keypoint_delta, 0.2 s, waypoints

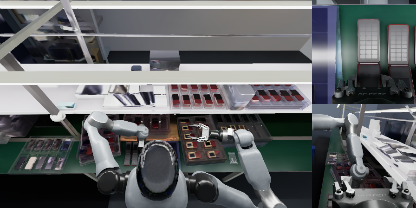R 211 788 424, -93 24 29, 24 -21 95, 69. L -110 1243 476, -1 100 -9, -100 -1 -1, 53. Camera 1282, 0 77 63, 100 0 0

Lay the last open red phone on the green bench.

R500500500499501500499501500 L499508500517500501484500501
